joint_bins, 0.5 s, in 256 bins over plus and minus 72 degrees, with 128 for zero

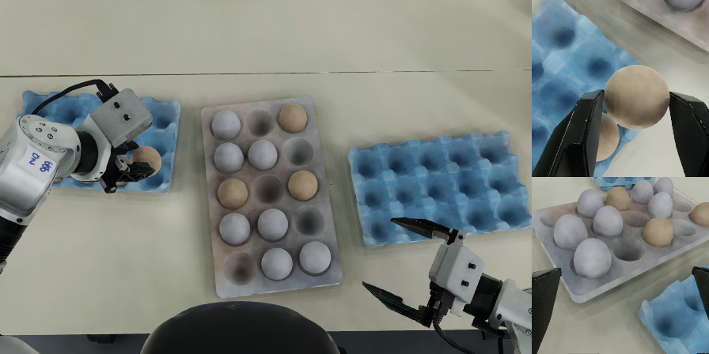R joints 14 -42 -18 -21 32 2 65, 199 -149 96, 45 85 -28, 89 -45 9, 82. L joints -69 72 -44 -2 -42 60 -49, 326 167 88, 30 -43 -85, -81 -59 1, 38. Camera 65 -3 725, 35 0 -94, 1 -100 0

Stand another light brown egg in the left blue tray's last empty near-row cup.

128 128 128 128 128 128 128 255 134 128 129 128 128 124 131 81
